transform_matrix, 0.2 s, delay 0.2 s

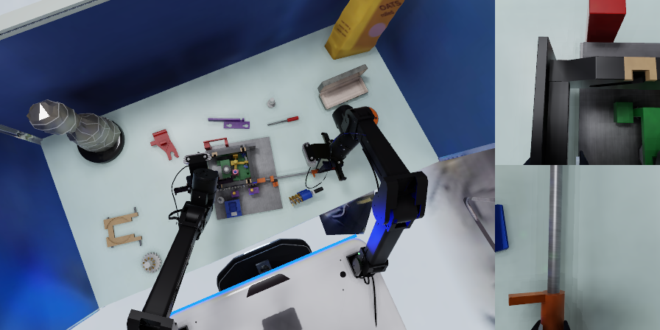R 318 -300 27, -28 48 -83, 89 -19 -41, 12. L 437 48 60, 55 -12 -83, -20 -98 1, 22. Camera 284 -35 968, 14 -6 -99, -37 -93 0
right matrix: 0.357 0.892 -0.278 0.318 0.855 -0.192 0.482 -0.300 0.376 -0.410 -0.831 0.027; gripper: 0.012
left matrix: 0.813 -0.201 0.546 0.437 -0.162 -0.980 -0.119 0.048 0.559 0.008 -0.829 0.060; gripper: 0.022

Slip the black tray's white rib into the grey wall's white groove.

right matrix: 0.343 0.921 -0.187 0.319 0.814 -0.192 0.549 -0.294 0.470 -0.340 -0.815 0.029; gripper: 0.000
left matrix: 0.812 -0.206 0.547 0.436 -0.165 -0.979 -0.123 0.045 0.560 0.009 -0.828 0.060; gripper: 0.021
